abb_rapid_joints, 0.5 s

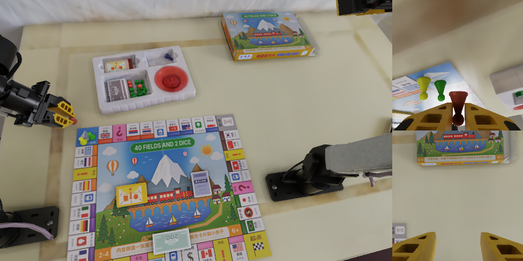R joints -13 78 97 -83 -5 -12, 279 -400 301, 46 -1 -89, -1 -100 1, 37. L joints -7 89 48 -48 34 -76, 234 228 56, -4 -56 -83, 94 -31 16, 8. Camera -78 6 558, 43 -16 -89, -16 -98 10
T_ROB_R: MoveAbsJ [-13.3,77.7,97.5,-83.1,-5.0,-11.7], vmax, fine, tool0;
T_ROB_R: g_MoveTo 37.4;
T_ROB_L: MoveAbsJ [-7.1,88.9,48.1,-47.8,34.4,-76.0], vmax, fine, tool0;
T_ROB_L: g_MoveTo 8.4;

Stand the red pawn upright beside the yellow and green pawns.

T_ROB_R: g_MoveTo 37.1;
T_ROB_L: MoveAbsJ [-7.8,90.6,47.4,-46.9,36.5,-77.1], vmax, fine, tool0;
T_ROB_L: g_MoveTo 3.4;
